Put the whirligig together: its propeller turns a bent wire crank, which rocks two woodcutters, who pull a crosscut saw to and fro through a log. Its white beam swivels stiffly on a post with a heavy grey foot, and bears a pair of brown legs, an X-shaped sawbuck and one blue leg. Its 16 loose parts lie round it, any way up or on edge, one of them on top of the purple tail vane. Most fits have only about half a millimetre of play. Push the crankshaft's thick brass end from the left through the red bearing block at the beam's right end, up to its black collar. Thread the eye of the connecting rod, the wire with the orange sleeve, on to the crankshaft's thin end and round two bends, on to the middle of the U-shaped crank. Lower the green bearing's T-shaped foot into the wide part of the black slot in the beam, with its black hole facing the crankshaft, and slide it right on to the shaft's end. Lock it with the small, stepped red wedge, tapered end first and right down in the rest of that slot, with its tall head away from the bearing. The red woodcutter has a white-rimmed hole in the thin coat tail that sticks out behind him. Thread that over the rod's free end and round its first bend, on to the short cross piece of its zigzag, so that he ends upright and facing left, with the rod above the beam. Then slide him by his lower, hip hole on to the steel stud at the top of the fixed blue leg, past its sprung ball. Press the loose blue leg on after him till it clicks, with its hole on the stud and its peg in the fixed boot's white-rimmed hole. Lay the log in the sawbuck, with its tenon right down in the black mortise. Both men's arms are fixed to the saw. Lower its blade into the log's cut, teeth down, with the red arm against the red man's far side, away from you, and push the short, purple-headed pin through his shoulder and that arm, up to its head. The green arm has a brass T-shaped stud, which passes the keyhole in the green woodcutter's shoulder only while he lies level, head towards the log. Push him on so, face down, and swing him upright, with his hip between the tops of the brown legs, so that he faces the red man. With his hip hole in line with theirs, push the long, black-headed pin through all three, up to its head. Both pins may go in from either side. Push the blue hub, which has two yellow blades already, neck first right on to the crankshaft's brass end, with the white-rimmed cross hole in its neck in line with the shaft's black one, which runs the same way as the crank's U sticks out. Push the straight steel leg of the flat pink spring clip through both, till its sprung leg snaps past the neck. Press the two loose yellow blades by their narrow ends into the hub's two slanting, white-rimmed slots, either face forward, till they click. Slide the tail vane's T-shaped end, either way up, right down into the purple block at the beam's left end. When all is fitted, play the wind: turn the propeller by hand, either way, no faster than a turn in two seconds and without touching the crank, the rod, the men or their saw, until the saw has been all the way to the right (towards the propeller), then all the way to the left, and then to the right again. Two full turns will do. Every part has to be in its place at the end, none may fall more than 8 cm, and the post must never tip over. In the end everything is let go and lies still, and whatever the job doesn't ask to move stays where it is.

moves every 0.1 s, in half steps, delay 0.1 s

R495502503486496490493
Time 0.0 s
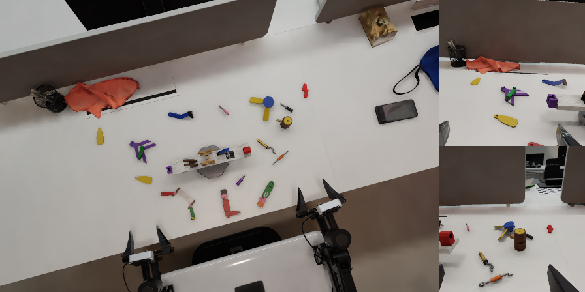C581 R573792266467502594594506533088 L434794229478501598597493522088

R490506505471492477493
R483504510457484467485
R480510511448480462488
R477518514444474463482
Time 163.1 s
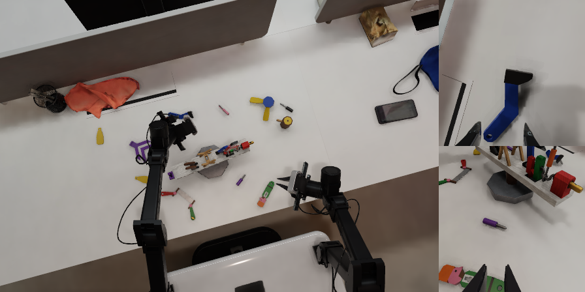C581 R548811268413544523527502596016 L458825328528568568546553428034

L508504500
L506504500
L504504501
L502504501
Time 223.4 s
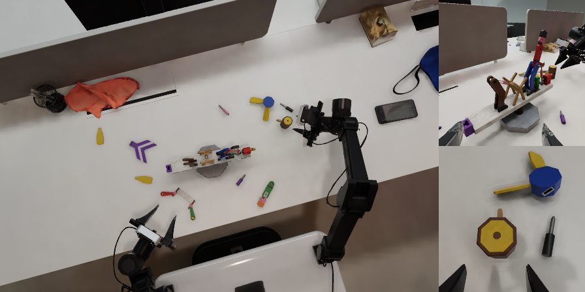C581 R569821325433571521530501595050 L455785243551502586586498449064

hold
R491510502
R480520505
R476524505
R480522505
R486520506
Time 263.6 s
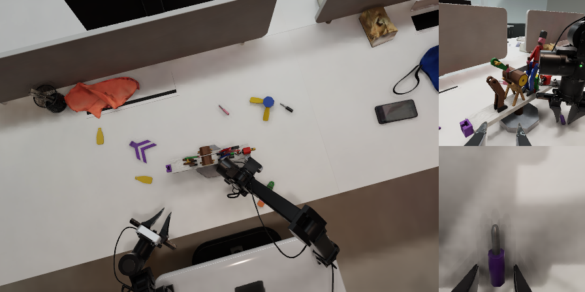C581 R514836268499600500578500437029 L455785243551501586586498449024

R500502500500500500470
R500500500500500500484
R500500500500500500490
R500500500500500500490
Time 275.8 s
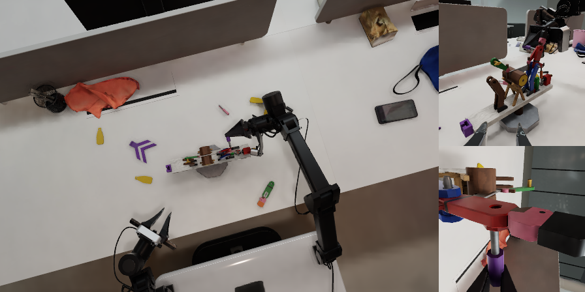C581 R502786307408531477470405491011 L455785243551501586586498449024

hold
hold
hold
hold
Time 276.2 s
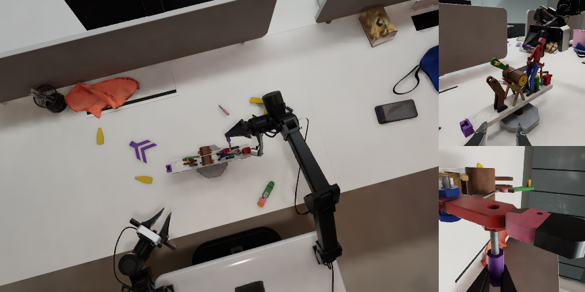C581 R502785307408531477470405490011 L455785243551501586586498449024

R499496498
R499494498503500497490
R499494498
R499496498
R498502499
R498504499
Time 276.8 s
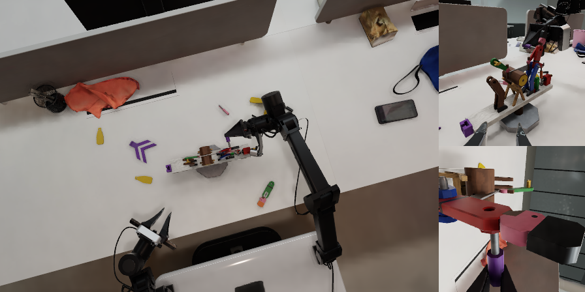C581 R502785306408533477469406489011 L455785243551501586586498449024

hold
R500504500
R502502499
hold
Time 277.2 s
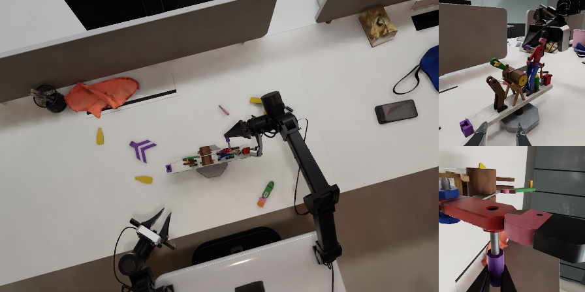C581 R502786306408533477469406489011 L455785243551501586586498449024

R504498501
R506496502
R506494502
R504494501
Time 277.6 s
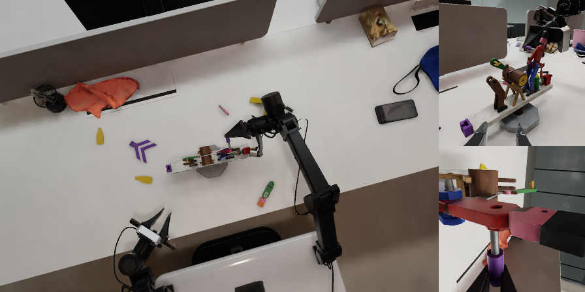C581 R502786306408533477468406489011 L455785243551501586586498449024

R502492501
R502494499
R501494498
R501494498
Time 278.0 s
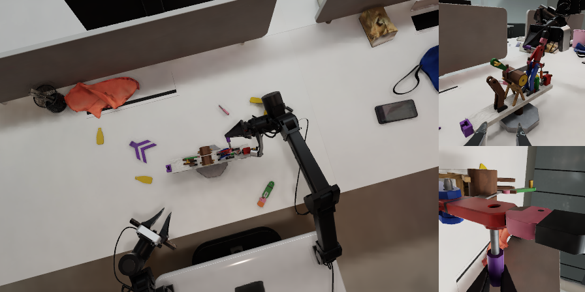C581 R502785306408533477469406489011 L455785243551501586586498449024

R498496499
R496498499
R498498499
R502500501
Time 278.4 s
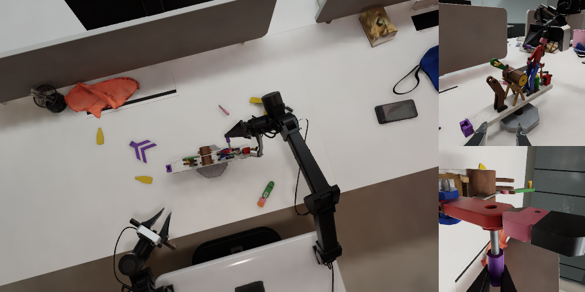C581 R502785306408533477469406489011 L455785243551501586586498449024

hold
hold
hold
hold
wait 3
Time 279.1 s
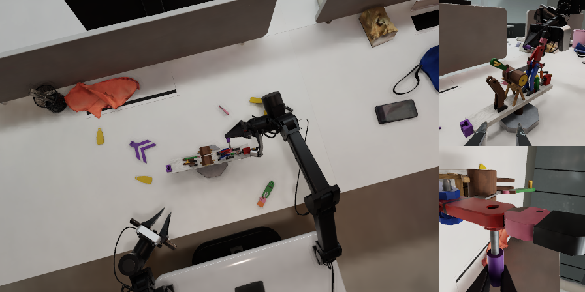C581 R502785306408533477469406489011 L455785243551501586586498449024

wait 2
R499500504
R498498506
R498500506
R499508504
R498510501
R498508501
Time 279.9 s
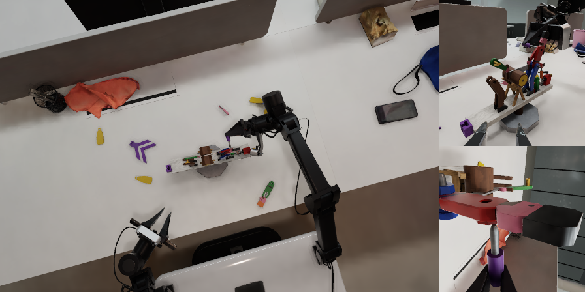C581 R502784307408533478469406488011 L455785243551501586586498449024

R498508501
R499508502
R498506499
hold
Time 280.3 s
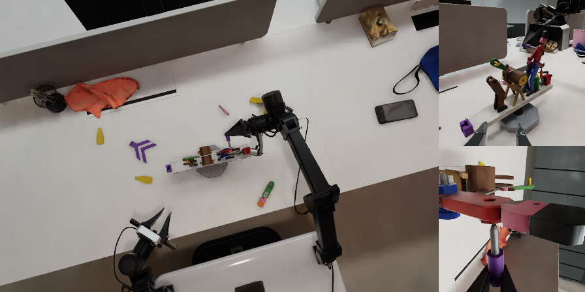C581 R502785307408533478469406489011 L455785243551501586586498449024

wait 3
R500500500502500501490
hold
R500498500504502499490
R501496498
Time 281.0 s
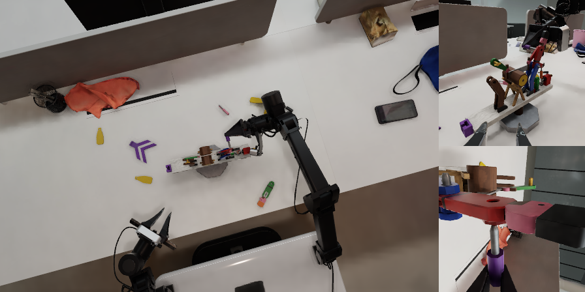C581 R502786307408533478469406489011 L455785243551501586586498449024

R502494501505502497490
R502494501505502497490
R502498501505504497490
hold
